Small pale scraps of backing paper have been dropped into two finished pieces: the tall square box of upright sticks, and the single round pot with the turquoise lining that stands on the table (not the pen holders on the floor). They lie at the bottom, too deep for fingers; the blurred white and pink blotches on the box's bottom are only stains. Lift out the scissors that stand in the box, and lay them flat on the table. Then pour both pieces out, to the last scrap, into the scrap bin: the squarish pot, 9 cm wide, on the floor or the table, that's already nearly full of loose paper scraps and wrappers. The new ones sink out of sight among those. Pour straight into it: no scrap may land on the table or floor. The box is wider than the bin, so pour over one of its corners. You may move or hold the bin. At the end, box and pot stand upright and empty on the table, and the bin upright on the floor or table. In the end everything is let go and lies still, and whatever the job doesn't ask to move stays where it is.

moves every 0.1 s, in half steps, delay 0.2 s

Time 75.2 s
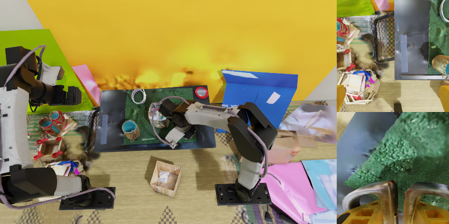C556 R520702359515595528428491569026 L408637357503591542600497500094

R530528500498500492490
R530530498496500492490
R532526498495500490490
R530518496496500492490
R528514497498500492490
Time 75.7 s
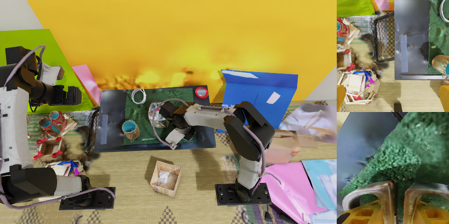C556 R520705360515595528428491569026 L408637357503591542600497500094

R528512497498500492490
R528510499498500492490
R528510497498500492490
R526510497498500492490
R528510497498500492490
R528510497498500494490
R528510497498500494490
R526510497498500492490
R526508499498500494490
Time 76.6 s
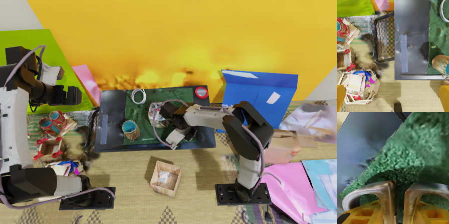C556 R521706360516595528428492569026 L408637357503591542600497500094

R526508499498500494490
R526508499498500494490
R526508499498500494490
R526508499498500494490
R520504499498500494490
R512500499
R506498500
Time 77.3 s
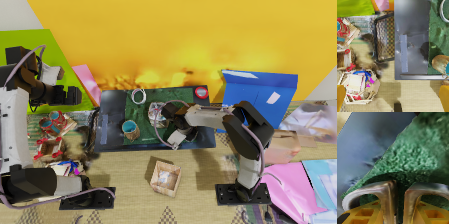C556 R523707360517595527428494569026 L408637357503591542600497500094

R506498498
R506498498
R506498498
R506498498
R506498498
R504498498
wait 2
R502498500500502500518 L500500500500500500460
R502498500500502500518 L500500500500500500460
R500498500500500500515 L500500500500500500473
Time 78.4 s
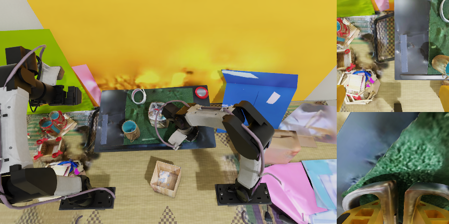C556 R523707360518595527428494569035 L408637357503591542600497500065

L500500500500500500491
hold
hold
hold
hold
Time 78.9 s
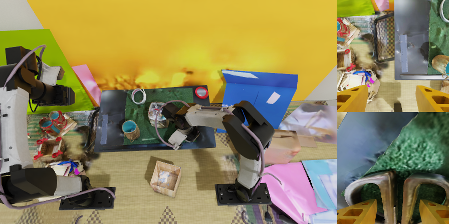C556 R524707360519594527428494569043 L409637357503591542600497500047

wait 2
L516508497
L534514494500502500500
R496486496502500506500 L556524491502504500500
R494474492506498508500 L567526486
R491466490507498510500 L565526483506498502500
R487454485511494513500 L561530481506496502500
R487444479513492515500 L559534481506494502500
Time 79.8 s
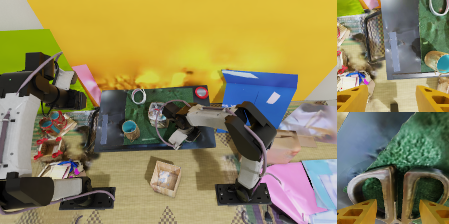C556 R524704360516594530428491569043 L421643356506591542600497493047

R483436473515490519500 L563536481504494500500
R481452479511490515500 L541524486504492500500
R491456480509498514500 L541526486504492500500
R501458480507506516500 L547530486508494500500
R505446482509512522500 L561536481508496500500
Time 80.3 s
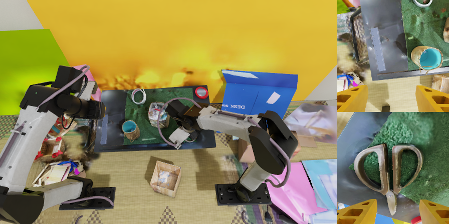C556 R522692358505592539428477565043 L433650352507590543599498490047

R501456484507510520500 L539526486506492500500
R505466490503516518500 L537526486506492500500
R514478491499522516500 L545530484508492500500
R516474495499526520500 L557538477508496500500
R512476501499524518500 L539528484508492500500
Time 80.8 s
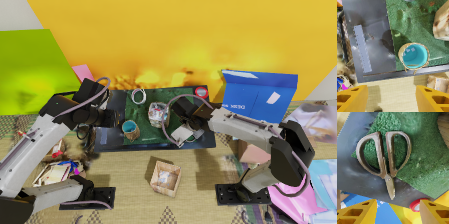C556 R525683356500590544434467568043 L446658348508589545599498485047

R514476503499526518500 L535528486510492499500
R514474505499528518500 L543532484512492499500
R516464509501530522500 L553540477510496499500
R507464510503524522500 L535530484508492500500
R505462512503526522500 L535532484508492500500
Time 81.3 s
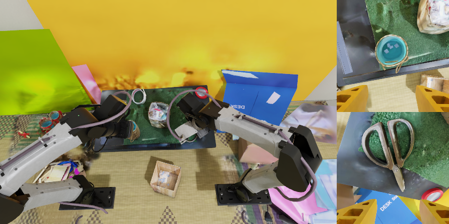C556 R531680356501591542448464578043 L459666343511587548598499481047

R507462512503528522500 L543538482510494499500
R513458513503532524500 L553546475510496499500
R507462512503526522500 L535536482508494502500
R505462514503526522500 L533536480508492500500
R507462514503528522500 L541538478512494497500
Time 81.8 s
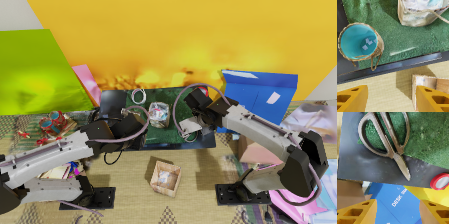C556 R536675357500590543466460585043 L470675337512585551598499478047

R513458513503530524500 L551548471512496499500
R507462512503524522500 L531536480510494501500
R507462512503526522500 L531534480512494499500
R509462512503528522500 L537536476514494495500
R513460511503532524500 L546546466514498497500
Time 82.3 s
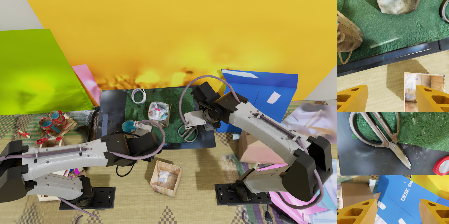C556 R540671357500591542483459589043 L480683331515582555597499475047

R507462512505524522500 L529536476510494499500
R507462512505524522500 L529534478512494497500
R511462509503528522500 L537538474514496495500
R515460511503532522500 L542550464516498497500
R507464512505526520500 L525538475514496499500
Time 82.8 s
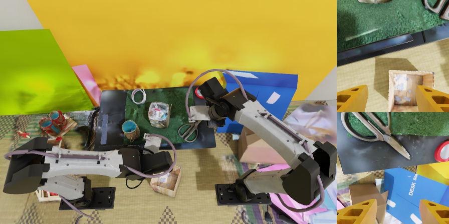C556 R545668358500591542499458591043 L489691324518579558596498473047

R507464512505526520500 L525536477514496497500
R511464509505526522500 L533538474516498493500
R517458511505530524500 L540550466516500493500
R509462510505524520500 L525538477514498497500
R509462510505526522500 L525538479514498495500
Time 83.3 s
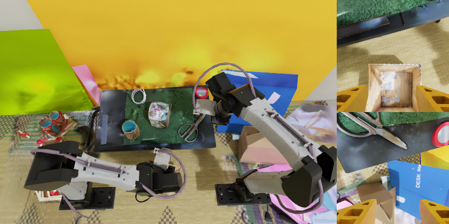C556 R550664359500591542518459589043 L497701315522576562595498469047

R511464509505528522500 L537540476516498491500
R517460511505532524500 L544550468516500491500
R523452511505538526500 L545554478516500491500
R529448511506544530500 L550552489513500487500
R531446510508548532500 L536540506512498491500
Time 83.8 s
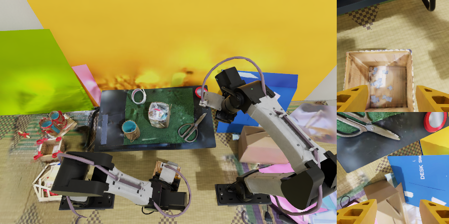C556 R556659359500591542540461583043 L504716309525571566594499466047

R531446510508550532500 L523530515510498495500
R530448508508550532500 L519508515508498496500
R533448510508550532500 L515496511508498496500
R532450508508550532500 L513492509508498498500
R530450508508550532500 L513492509506498498500
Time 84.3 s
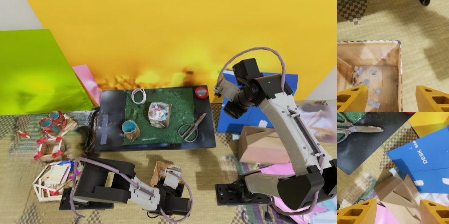C556 R565651359501590543570468564043 L506722309526570567594497466047

R530452508508550532500 L513492509506498498500
R531454510508550532500 L513492509506498498500
R533456510506548532500 L513492509506498498500
R531460510506548532500 L513492509506498498500
R517470513505534526500 L513492509506498498500
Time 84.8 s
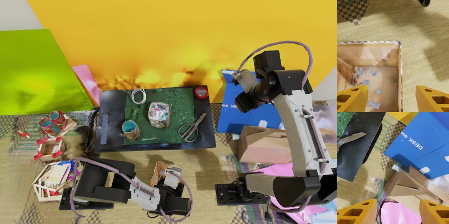C556 R575644358502589545591479537043 L506721309526569567594497466047

R513474511505530522500 L508494508506498498500
R513476511503528522500 L504496506
R515474511505528520500 L502498502
R509478512505520516500
R507480512505518514500
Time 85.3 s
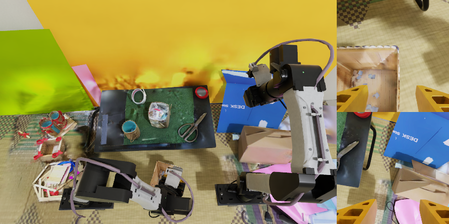C556 R579640358502589546598489518043 L507721310526568569594497467047

R507482512505518514500
R509482512505518514500
R507482512505516514500
R507482512505516512500
R507484512505514512500
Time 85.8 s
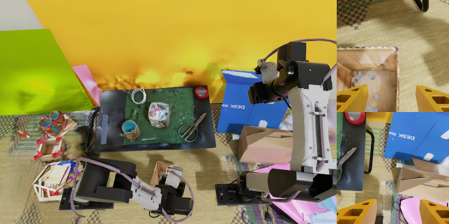C556 R582638358502589546599493508043 L507721310526567569594497467047

R503486512505510510500
R499488512502506508500
R497490512502504506500
R497490512504504506500
R497490512504504506500
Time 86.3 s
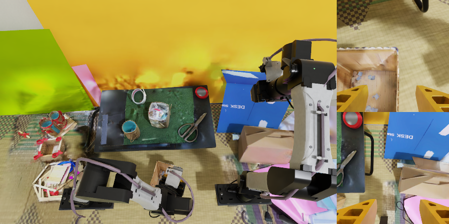C556 R583637358502589546600496504043 L508721310526567569594497467047

R497490512504504506500
R497490512504502506500
R497490512504502504500
R497490512504502504500
R497490512504502504500
R497490512504502504500
R499490512504502504500
R499490512504502504500
R497492510
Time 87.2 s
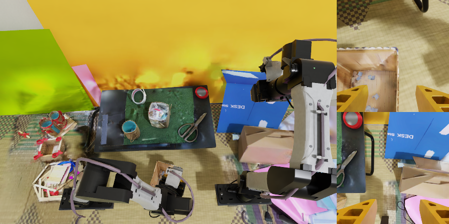C556 R583637358502589546600496503043 L508721310526567569594497467047

R498492508
R498494508
R498492508
R498494508
R498494508
R498494508
R498494508
R498494508
R498494508
R498494508
R498494508
R498494508 L504512504
R498494508 L508522508
R498494508 L509530512
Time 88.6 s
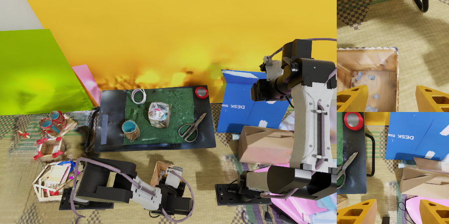C556 R582637358501589547600497503043 L508721310527567569594497467047

R498496508 L507530516
R498496506 L507524514
R498496506 L505520512
R498496506 L503518510
R498496506 L502518508
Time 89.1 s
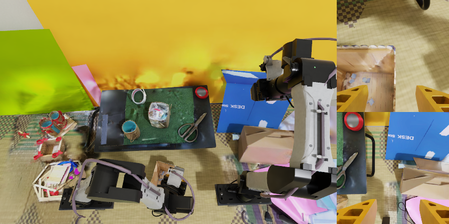C556 R582637358501588547600497503043 L510726312527567570594496467047

R498496506 L502520508
R498496506 L500514506
R500498506 L500512506
R500498504 L502512506
L500512504
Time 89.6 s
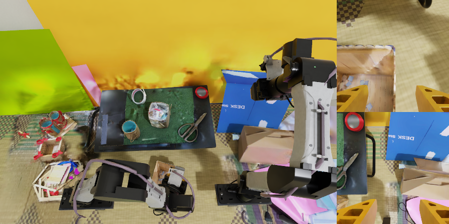C556 R582637359501588547600498502043 L510729313527566570594497467047

L498510502
L500506500
L500504500
L500504500
L500504500
L500504500
L500504500
L498504500
hold
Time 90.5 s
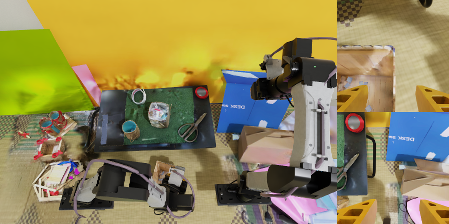C556 R582636359501588547600498503043 L511730314526567570594497467047

L498502500498500500460
L498502500498500500460
L498502500498500500477
hold
hold
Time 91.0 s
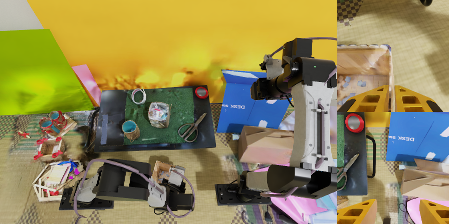C556 R582636359501588547600498502043 L511730314526567569594498467003

hold
hold
L498490498
L498476498
L500450496
L504424492494498492499
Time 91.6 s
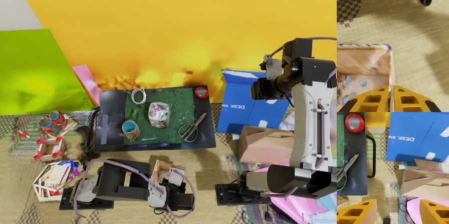C556 R582636359501588547600498502043 L510730314525568569594500466002

L521394487485494481499
L535376482476490471499
L544372492468488464499
L548372501462486460499
L541376516460488462499
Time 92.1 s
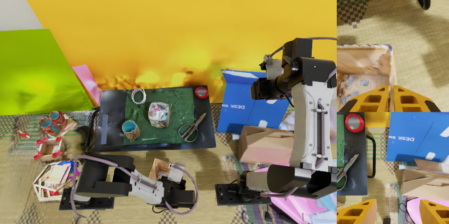C556 R582636359501588547600498502043 L512713312526575561595489472002

L539378522458490464499
L536378530458492464499
L534378534456494464499
L530376540458494462499
L530376542458496460499
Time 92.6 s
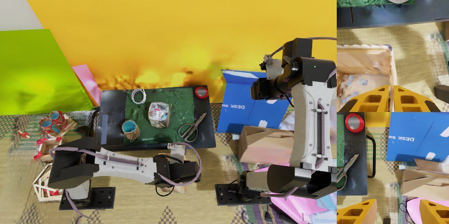C556 R582636359501588547600498502043 L516694321534583545594468487002

L526376545458498458499
L522374545458500458499
L516374547460502458499
L516370547462502456499
L509370554462504454499
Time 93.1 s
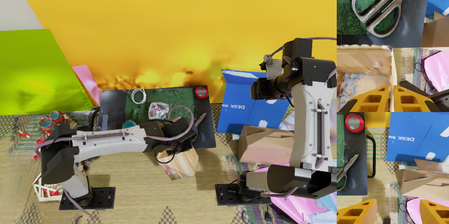C556 R582636359501588547600498502043 L518674338549584524585448509002

L505372558462504454499
L499396554468506460499
L496422546472508465499
L492444540472510471499
L499460518481510479499
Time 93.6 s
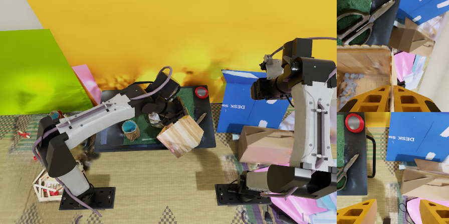C556 R582636359501588547600498502043 L515655355566574513569433526002

L497458524487510479499
L489458529489510479499
L486456539489510477499
L489464529491508482499
L495468516491510482499
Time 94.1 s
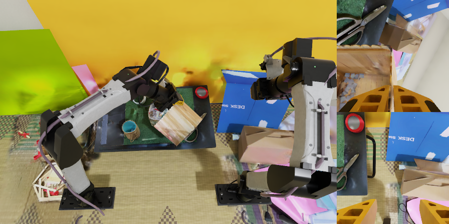C556 R582636359501588547600498502043 L510651366573568507562429534002

L497472510493510482499
L498472508493510482499
L497474510493508484499
L500474506495508486499
L502474498495508488499
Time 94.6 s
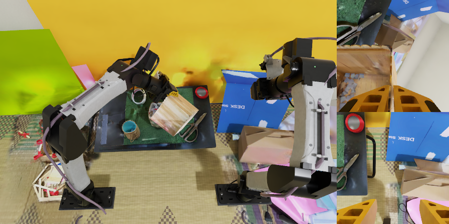C556 R582636359501588547600498502043 L508649371577563504558428538002

L502476498497508488499
L502476500497508488499
L500478502497508488499
L500478504495506488499
L502478498497506490499
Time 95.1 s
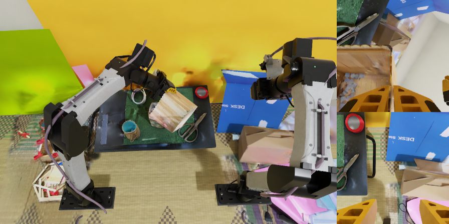C556 R582636359501588547600498502043 L506649374579561502555427540002

L506478492498508492499
L507478488500508492499
L507480490502508492499
L507482490502506494499
L507482490502506494499
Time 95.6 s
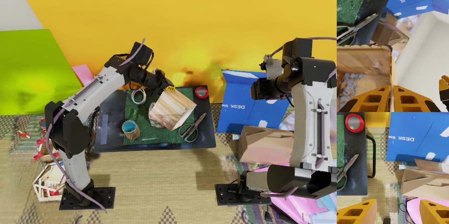C556 R582636359501588547600498502043 L506648375580560500554427541002

L507482490502506494499
L507482490502506494499
L507482490502506494499
L507482490502506494499
L506482492502506494499
L506484494502504494499
L504488494
L502490496
L502492496
